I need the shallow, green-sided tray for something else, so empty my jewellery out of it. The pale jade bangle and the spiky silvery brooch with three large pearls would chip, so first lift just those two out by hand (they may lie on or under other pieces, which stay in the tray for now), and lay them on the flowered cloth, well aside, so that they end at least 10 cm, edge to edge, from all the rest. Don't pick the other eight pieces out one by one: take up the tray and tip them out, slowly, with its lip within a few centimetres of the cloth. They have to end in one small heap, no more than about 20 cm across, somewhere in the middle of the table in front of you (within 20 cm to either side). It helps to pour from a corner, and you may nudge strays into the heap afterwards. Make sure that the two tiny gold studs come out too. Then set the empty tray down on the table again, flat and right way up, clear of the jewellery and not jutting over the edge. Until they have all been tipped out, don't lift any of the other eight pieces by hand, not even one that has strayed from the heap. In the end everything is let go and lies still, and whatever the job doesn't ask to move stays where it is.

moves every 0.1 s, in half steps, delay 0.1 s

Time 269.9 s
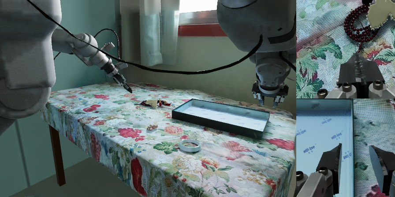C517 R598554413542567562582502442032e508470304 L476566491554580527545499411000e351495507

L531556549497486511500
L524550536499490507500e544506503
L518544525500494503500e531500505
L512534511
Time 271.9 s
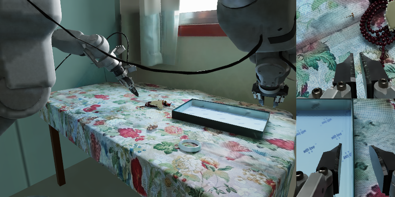C517 R598554413542567562582502442032e508470304 L480566491550582529550500413016e358495508

L446420476511526474535
L439436478511524474522
L443444476508522477512
L463470484505514489500
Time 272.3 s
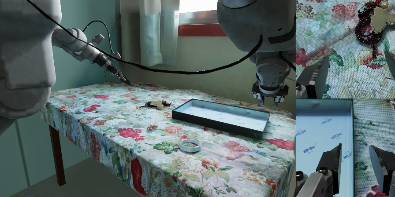C517 R598554413542567562582502442032e508470304 L470551488568569525535500406058e338484508

L483490495
L497498497
hold
hold
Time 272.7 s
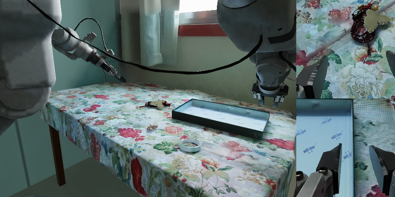C517 R598554413542567562582502442032e508470304 L467548486571566523531500405059e331480507

hold
hold
hold
hold
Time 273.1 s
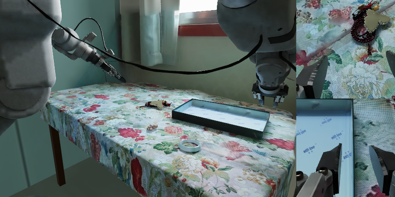C517 R598554413542567562582502442032e508470304 L467548486571566524531500405059e331480507

hold
hold
hold
hold
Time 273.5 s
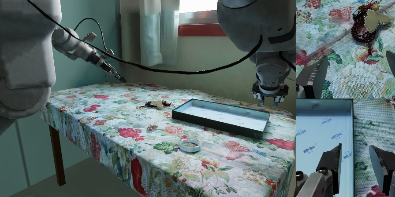C517 R598554413542567562582502442032e508470304 L467548486571566524531500405059e331480507

hold
hold
hold
hold
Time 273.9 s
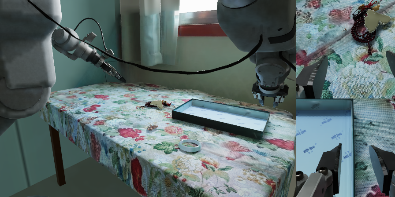C517 R598554413542567562582502442032e508470304 L467548486571566524531500405059e331480507

done
